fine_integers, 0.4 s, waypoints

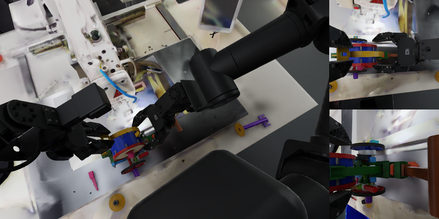R 312 15 141, 3 64 -77, -100 1 -3, 81. L 308 92 302, 3 -34 -94, -100 1 -4, 24. Camera 137 14 757, 35 -19 -92, -47 -88 0
31169,1489,14148,-18105,18103,6258,8102,30797,9234,30185,20340,-20593,3995,2386

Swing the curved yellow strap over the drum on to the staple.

31159,1578,14030,-18112,18108,6272,3982,30797,9234,30185,20343,-20588,3981,0
